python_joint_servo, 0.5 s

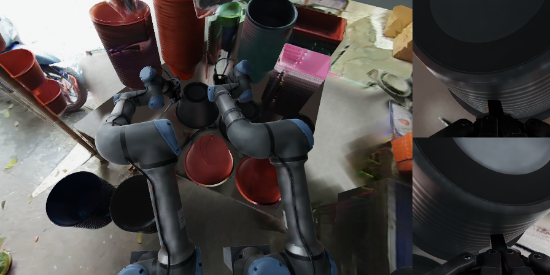R joints -82 -155 -49 -50 114 -87, 905 -108 177, 20 44 -88, 96 7 26, 0. L joints -80 -150 -60 -48 64 95, 887 114 176, 27 -39 -88, -96 -8 -26, 0. Camera 126 -4 1070, 47 -4 -88, -4 -100 2
right.servo_j([-1.438, -2.709, -0.850, -0.873, 1.991, -1.525])
right.gripper.move(0.000)
left.servo_j([-1.389, -2.609, -1.045, -0.845, 1.121, 1.667])
left.gripper.move(0.000)

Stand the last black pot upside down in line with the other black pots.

right.servo_j([-1.432, -2.751, -0.837, -0.845, 1.996, -1.523])
left.servo_j([-1.391, -2.647, -1.037, -0.814, 1.114, 1.660])
